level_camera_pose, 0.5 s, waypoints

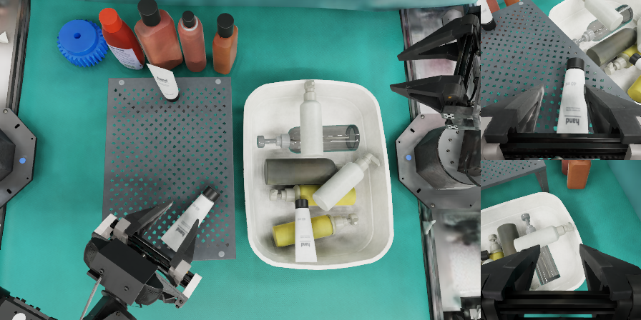R 252 416 207, -68 68 26, 35 -1 94, 45. L -68 507 5, 49 48 73, 83 0 -56, 44. Camera 691, 5 98 18, 100 -5 0
R563604302432568526535499594045 L483627251549548573583500444044

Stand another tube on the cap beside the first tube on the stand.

L485630248551549571579504439044
